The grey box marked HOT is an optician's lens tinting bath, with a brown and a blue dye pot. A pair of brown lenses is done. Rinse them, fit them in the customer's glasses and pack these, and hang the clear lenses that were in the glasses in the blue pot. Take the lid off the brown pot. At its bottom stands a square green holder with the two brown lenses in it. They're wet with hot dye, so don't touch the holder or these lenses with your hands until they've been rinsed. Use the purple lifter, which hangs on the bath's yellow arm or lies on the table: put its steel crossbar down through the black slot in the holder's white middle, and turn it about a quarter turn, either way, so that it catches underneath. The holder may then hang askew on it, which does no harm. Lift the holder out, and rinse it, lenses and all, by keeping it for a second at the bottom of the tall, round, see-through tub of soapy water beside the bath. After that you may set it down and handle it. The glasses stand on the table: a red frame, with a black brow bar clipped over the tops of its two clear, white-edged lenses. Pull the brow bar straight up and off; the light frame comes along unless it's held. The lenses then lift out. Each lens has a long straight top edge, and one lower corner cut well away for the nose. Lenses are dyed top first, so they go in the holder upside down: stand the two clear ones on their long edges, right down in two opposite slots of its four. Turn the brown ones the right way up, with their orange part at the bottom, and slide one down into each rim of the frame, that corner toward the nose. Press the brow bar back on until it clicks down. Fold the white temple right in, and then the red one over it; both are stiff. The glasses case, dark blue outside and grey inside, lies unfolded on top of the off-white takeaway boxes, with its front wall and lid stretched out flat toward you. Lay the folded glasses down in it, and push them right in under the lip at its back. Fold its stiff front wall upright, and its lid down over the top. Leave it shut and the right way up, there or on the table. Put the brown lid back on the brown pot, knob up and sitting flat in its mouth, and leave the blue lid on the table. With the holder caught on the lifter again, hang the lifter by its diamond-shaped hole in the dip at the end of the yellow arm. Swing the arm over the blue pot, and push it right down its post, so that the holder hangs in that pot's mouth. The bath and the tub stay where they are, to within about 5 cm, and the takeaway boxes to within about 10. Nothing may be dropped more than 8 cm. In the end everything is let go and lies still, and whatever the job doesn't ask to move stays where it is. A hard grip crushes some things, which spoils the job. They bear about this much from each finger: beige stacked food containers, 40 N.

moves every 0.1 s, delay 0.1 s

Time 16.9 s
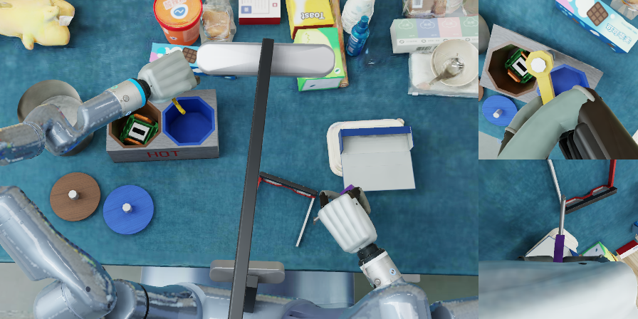C573 R553795324510581557422471555011e617741266 L464786381498600502587501550036e406694314

R472494514513487491493 L508500504498486497500
R467493518517485489493 L505500501498494498500
R464493519518484488493 L501488497
R463493518518484488493 L498476494
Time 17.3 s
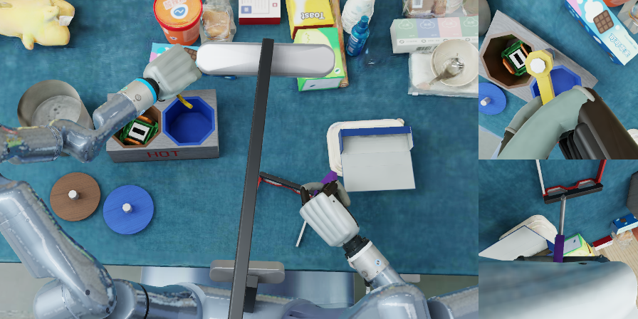C573 R541793331509565575409474533011e613743274 L466785382500600499580500560036e409691315

R464492518518483488493 L504468493499502500500
R464492518518483489493 L512468490498503499500
R465492519518484488493 L531480480496508498500
R464493519518484488493 L542494472493511498500
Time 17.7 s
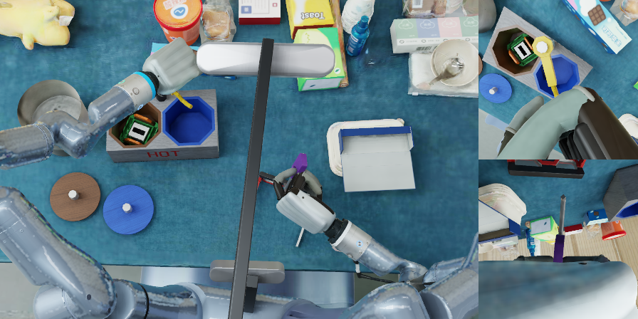C573 R525789340497541591401489502011e607743288 L473773376502600495584501554036e409684310

R464493519518484488493 L549501467492513498496
R464492519518484488493 L549501468492512498500
R473494514514488491493 L549502467492512498500
R481496509510492494493 L550501467492512497500
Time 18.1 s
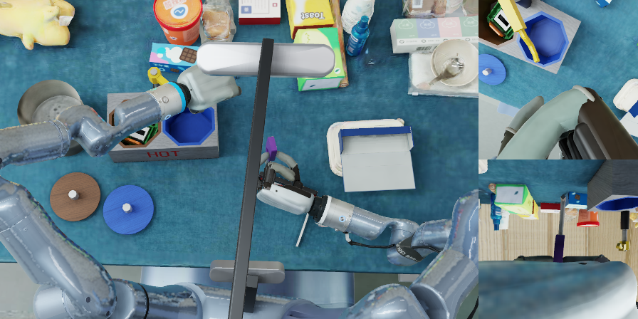C573 R514786347484521596402505483011e601740298 L493774362504599484592503539036e413685314

R491499503504496497493 L549501467492512497494
R496500501 L548501468492512498494
L536501475494510499500
L525501482496507499500
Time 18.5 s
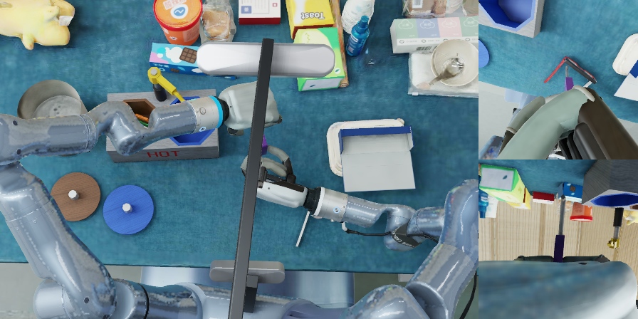C573 R512785348482519596402507480011e599739301 L508773352504597474597503525032e417687318

L511502492498503500500
L504501496
hold
hold
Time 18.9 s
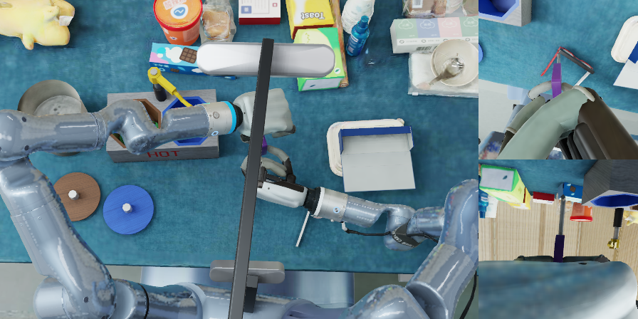C573 R512786348482520596402507480011e599739301 L511774349503596473597503523032e419689320

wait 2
L499508499
L499515499
L499519498
L499518499
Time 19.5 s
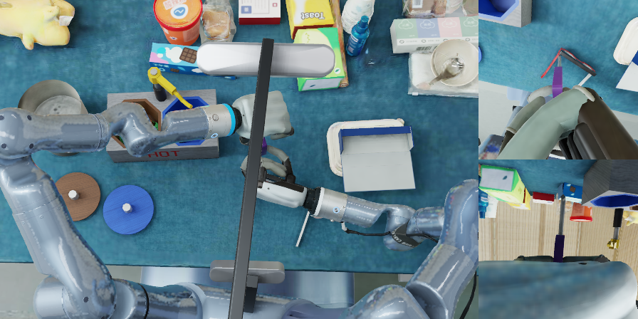C573 R512786348482520596402507480011e599739301 L511778349503596473597504523032e420690321

L500511499
L500504500
L500500501500500499471
L500501501500500500471
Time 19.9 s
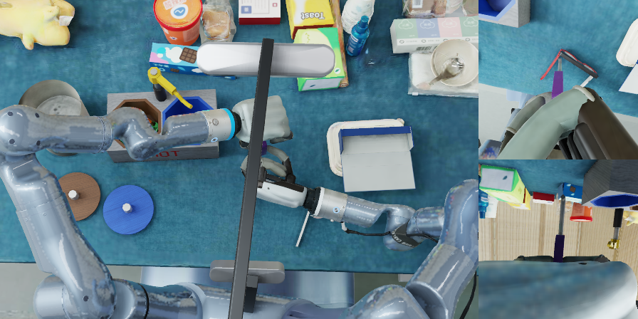C573 R512786348482520596402507480011e599739301 L511781349503596473597503523011e421692322

L500501500500500500493
L500500500500500500493
L500500500500500500493
hold
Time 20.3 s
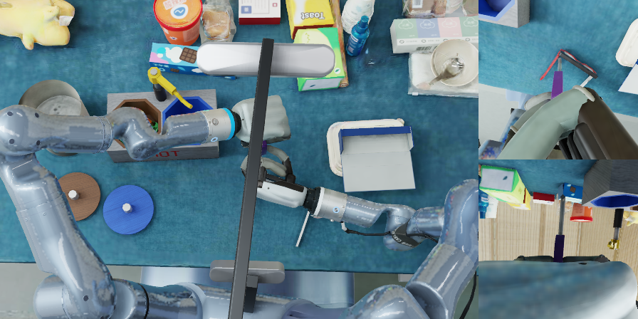C573 R512786348482520596402507481011e599739301 L511781349503596472597503523011e421692322

hold
R500500499500500500523
R500500499500500500523
R500500500500500500515
R501500500500500500505
hold
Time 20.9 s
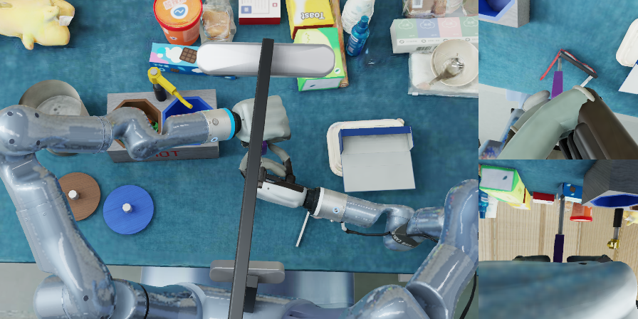C573 R512786348482520596402507481024e600739300 L511781349503596472597503523011e420693322

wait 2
R503498489 L496500509
R506497478 L493500518
R514508476490505500500 L473501517500494500493
R522519481482511500500 L456502511500488500493
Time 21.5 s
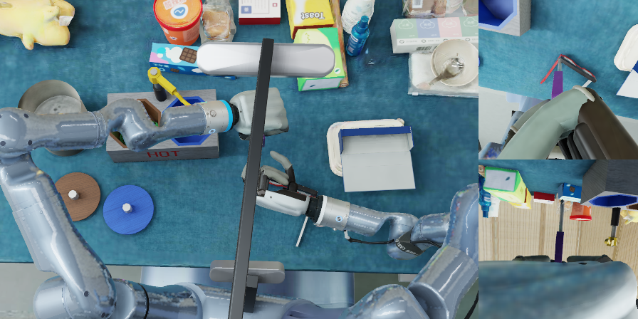C573 R514786341484524596402506482024e603739297 L507781354504596473597503525011e415695321

R528528486476515500500 L446500509500484500493
R529532489474516501500 L445498509500483500493
R530533489473516501500 L444499508500483500493
R530533489473516501500 L444499508500483499493
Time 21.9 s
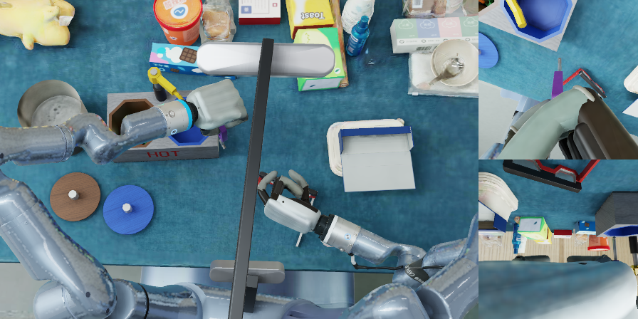C573 R526798336503556583400501503024e609738289 L485782358509596474589504546011e408689313

R531532489473516500500 L445500510500482499493
R531533489473516500500 L444501512501481500493
R527534490475515501500 L446501515500478500493
R523535491477514501500 L446502517500475500493
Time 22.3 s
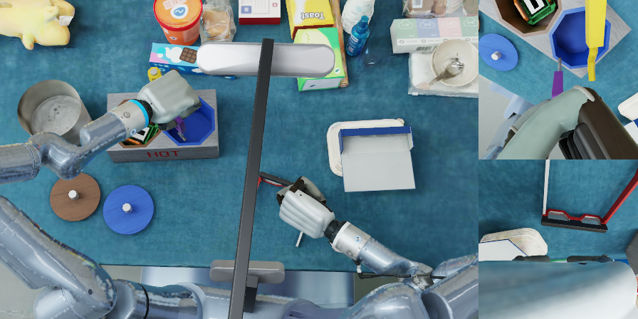C573 R538813331518585550404504527024e612737284 L460782364517596478570504572011e403685305

R514535494487508500500 L448502519500474500493
R507536497496502499500 L449502520500474499493
R501529498 L462501516501481499493
R498519499 L473500511501487500493
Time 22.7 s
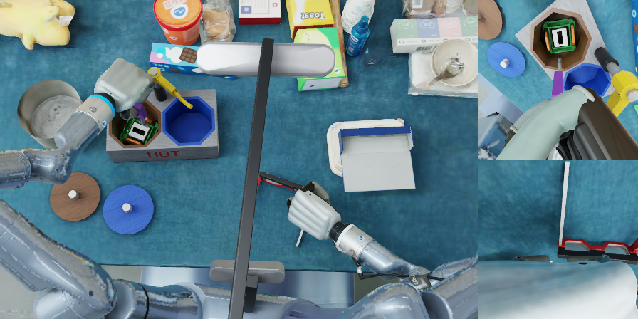C573 R542826329520588543405507531024e611740283 L442783371523596485545503589011e403683304

R498508500 L489500505500494500493
R499503499 L497500502
hold
hold
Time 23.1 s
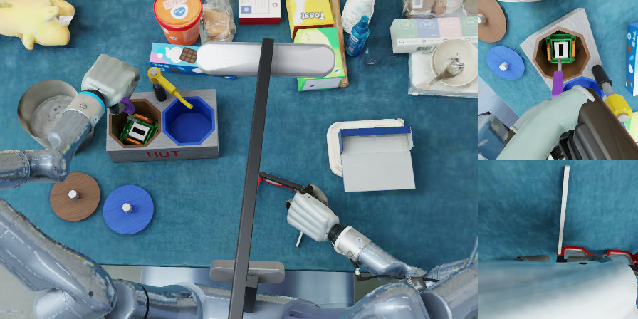C573 R541827329520588543405507530024e610743283 L440783372524596486542503591011e403684305

hold
R499505500 L502507500501499501493
R499510500 L503513500502498502493
R500513500 L504522498
R500512500 L502526499
R499512500 L500529499
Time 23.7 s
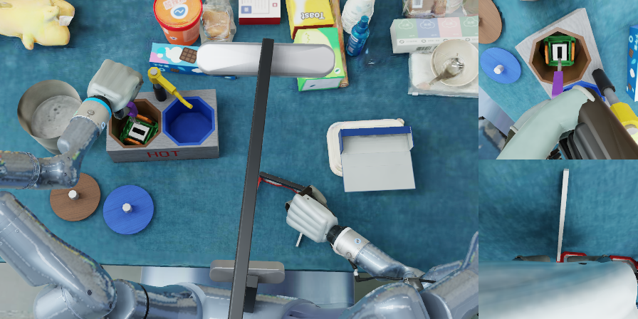C573 R541832330520588543405507531024e609746283 L441791372522597488540502592011e404690310

R499512499 L500529500
R499507499 L500522500
R499502500 L500515499
R499500500500500501473 L499506500
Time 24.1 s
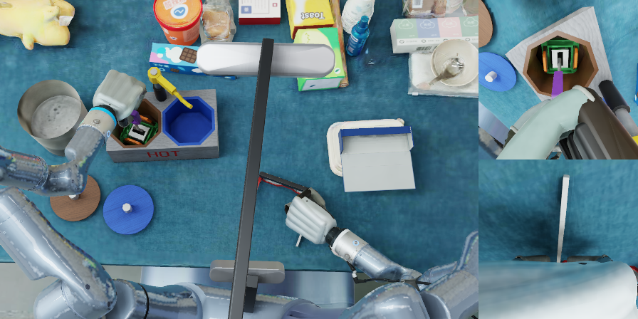C573 R541835329520588543405507530024e608748283 L441800372522597488540502592011e403698315

R500500500500500500473 L499502500
R500500500500500500492
hold
hold
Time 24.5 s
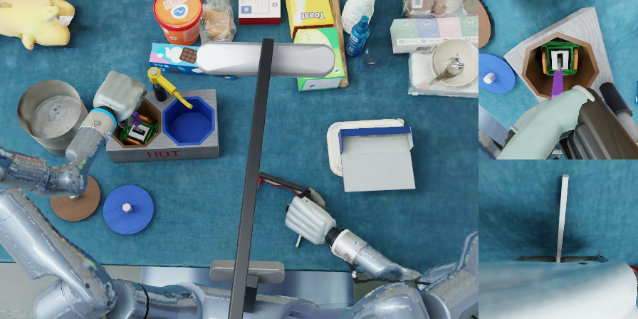C573 R541835329520588543405506530003e608749283 L441801372522597488540503592011e403700315

hold
L500505500
L500510500
L500513499
L500513499
L500513499
